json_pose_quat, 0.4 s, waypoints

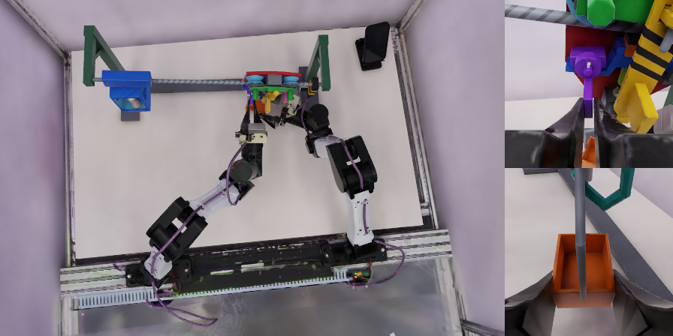R 483 -64 76, 44 90 1, 90 -44 8, 52. L 431 -25 264, 95 -9 28, -10 -100 0, 8. Camera 40 21 1391, 19 -3 -98, -10 -99 1
{"right": {"position": [0.483, -0.064, 0.076], "rotation": [0.352, -0.580, -0.398, -0.618], "gripper": 0.052}, "left": {"position": [0.431, -0.025, 0.264], "rotation": [0.038, 0.599, -0.031, 0.800], "gripper": 0.008}}

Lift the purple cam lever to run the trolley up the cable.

{"right": {"position": [0.491, -0.070, 0.079], "rotation": [0.347, -0.572, -0.399, -0.627], "gripper": 0.010}, "left": {"position": [0.430, -0.025, 0.264], "rotation": [0.041, 0.594, -0.027, 0.803], "gripper": 0.001}}
